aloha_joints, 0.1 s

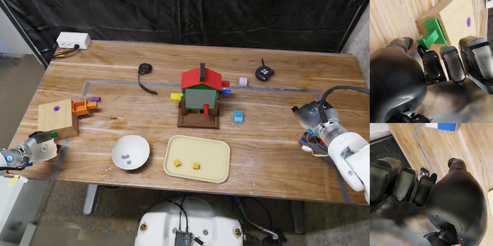R joints -106 -68 40 -148 -55 -12 42, 438 -325 239, 28 -22 -93, -96 -15 -26, 36, tips 3 -135 244, 3 -180 245, 13 -139 144, 30 -147 140, 45 -146 122. L joints 103 66 -32 -97 108 -31 26, 415 539 50, 46 45 -77, 69 -72 0, 11, tips -35 148 234, -37 168 234, -17 145 149, 0 151 138, 18 158 128. Camera 38 19 900, 52 2 -86, 4 -100 0
[1.806, 1.145, -0.557, -1.698, 1.890, -0.535, 0.455, 0.12, -0.035, 0.148, 0.234, -0.037, 0.168, 0.234, -0.017, 0.145, 0.149, 0.000, 0.151, 0.138, 0.018, 0.158, 0.128, -1.846, -1.194, 0.691, -2.584, -0.958, -0.203, 0.734, 0.38, 0.003, -0.135, 0.244, 0.003, -0.180, 0.245, 0.013, -0.139, 0.144, 0.030, -0.147, 0.140, 0.045, -0.146, 0.122]

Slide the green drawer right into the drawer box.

[1.778, 1.162, -0.533, -1.677, 1.880, -0.533, 0.456, 0.11, -0.035, 0.148, 0.234, -0.037, 0.168, 0.234, -0.017, 0.145, 0.149, 0.000, 0.151, 0.138, 0.018, 0.158, 0.128, -1.846, -1.194, 0.691, -2.584, -0.958, -0.203, 0.734, 0.38, 0.003, -0.135, 0.244, 0.003, -0.180, 0.244, 0.013, -0.139, 0.144, 0.030, -0.147, 0.139, 0.045, -0.146, 0.122]
